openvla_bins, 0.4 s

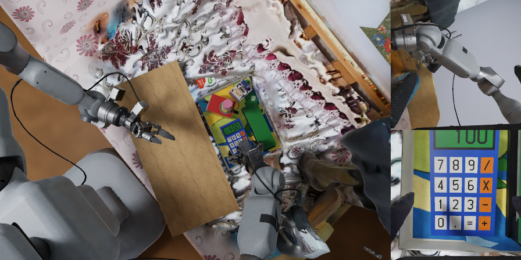R 183 65 1292, -13 -31 94, 91 -42 -2, 100. L -82 36 996, 87 43 -25, -31 7 -95, 99. Camera 1390, -1 -5 -100

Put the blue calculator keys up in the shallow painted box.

109 142 67 133 132 131 255 128 128 128 128 128 128 255
